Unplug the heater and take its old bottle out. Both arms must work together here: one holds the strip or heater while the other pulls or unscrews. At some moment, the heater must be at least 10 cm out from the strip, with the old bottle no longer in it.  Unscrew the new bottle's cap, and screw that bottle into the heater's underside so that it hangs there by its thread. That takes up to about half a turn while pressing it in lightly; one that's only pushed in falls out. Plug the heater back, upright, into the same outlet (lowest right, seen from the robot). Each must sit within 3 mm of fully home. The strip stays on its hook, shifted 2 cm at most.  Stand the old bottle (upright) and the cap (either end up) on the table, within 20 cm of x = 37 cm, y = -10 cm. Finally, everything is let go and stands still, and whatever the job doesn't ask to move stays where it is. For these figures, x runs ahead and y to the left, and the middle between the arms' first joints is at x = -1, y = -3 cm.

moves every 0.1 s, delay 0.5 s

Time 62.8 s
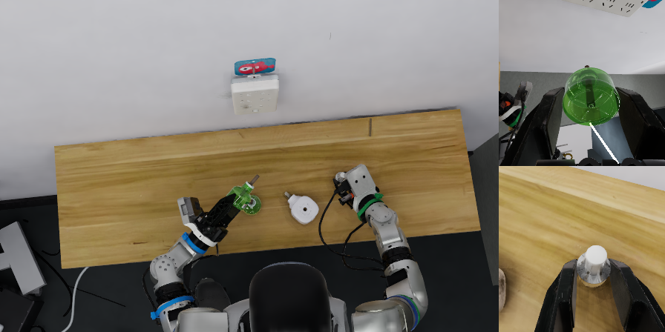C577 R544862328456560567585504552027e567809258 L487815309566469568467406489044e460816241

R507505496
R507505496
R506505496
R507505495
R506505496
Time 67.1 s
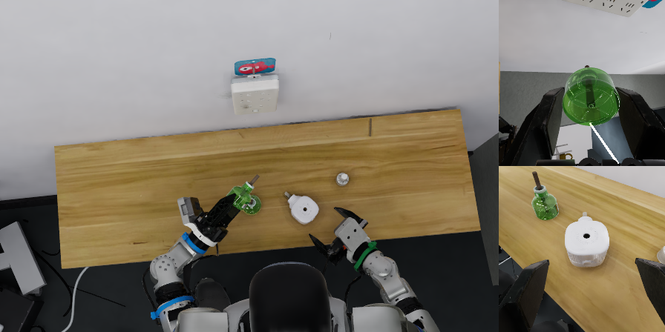C577 R532852300436544563570501571079e574806234 L487815309566469568467406489044e460816241

R498497501
hold
hold
hold
hold
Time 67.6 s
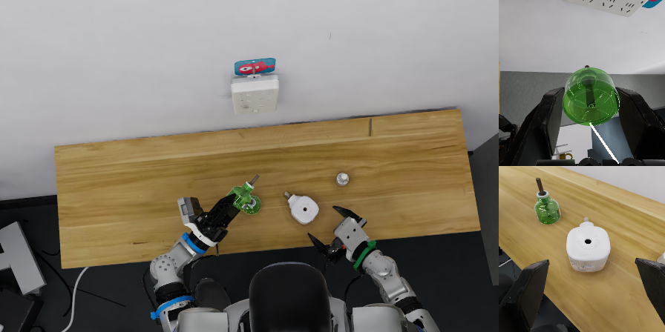C577 R531850301434542563569500572079e574806235 L487815309566469568467406489044e460816241

R494506505501500501500
R489513511502500502500
R485521514502500503500
R485526512501499502500
R486524510
R488522508500499501500
R490518506
R491515505
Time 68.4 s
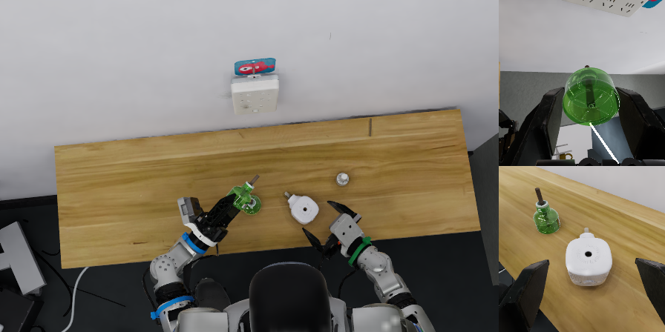C577 R528851305433537564569500572079e571809237 L487815309566469568467406489044e460816241

R495511503
R496509501
R498506500499499499460
R498504499499499499460
R498502499500499499460
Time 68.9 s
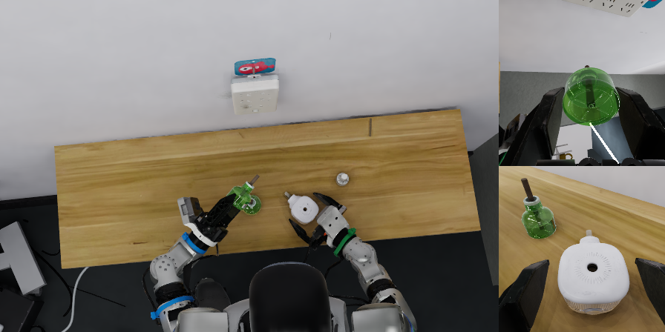C577 R521859310431533565569501573079e562814246 L487815309566469568467406489044e460816241

R499502499500500499460
R499502499500500499460
R499502499499500500460
R498490499
R499479500
